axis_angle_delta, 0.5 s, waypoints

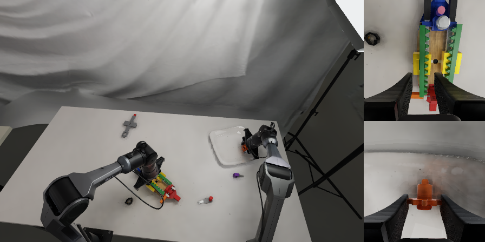R 513 -357 30, 23 13 -96, -93 -28 -26, 43. L 255 104 110, 2 3 -100, 85 -52 0, 31. Camera -70 -37 919, 64 3 -77, 9 -100 3

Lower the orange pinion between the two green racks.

right position: -0.1 3.2 4.1; rotation: 0.66 0.44 -0.61 0.6; gripper: 3.2
left position: 0.0 0.1 0.1; rotation: -0.84 0.41 0.36 0.5
